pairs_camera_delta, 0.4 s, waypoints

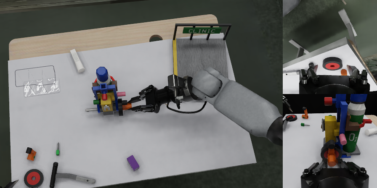R -45 43 1306, -83 25 49, -8 -93 35, 21. L -356 291 1209, 26 -34 90, -92 -38 12, 76. Camera 1270, 0 -35 -94

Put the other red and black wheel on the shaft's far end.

R: position x=+0 y=+0 z=+0 grip=-21 | L: position x=+10 y=-15 z=+27 rotation rx=+0.2 ry=-0.1 rz=-0.2 grip=+1
